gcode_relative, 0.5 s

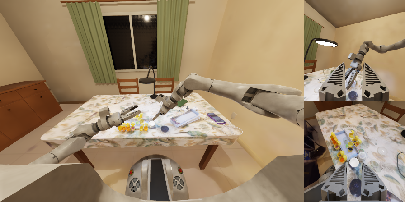R 323 -11 125, 29 46 -84, 85 -53 0, 62. L 228 118 274, 35 -91 23, -94 -34 8, 72. Base. Camera -235 24 594, 87 -1 -49, -2 -100 -2

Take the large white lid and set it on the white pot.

M2
